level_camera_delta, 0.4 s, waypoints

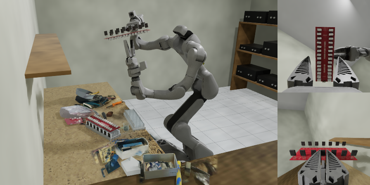R -70 165 1712, -24 12 -96, -94 22 26, 21. L -68 238 1644, -19 -97 18, 29 12 95, 119. Camera 915, 0 34 94, 100 0 0

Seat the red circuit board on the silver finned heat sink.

R500500500500500500479 L491452514500500500500
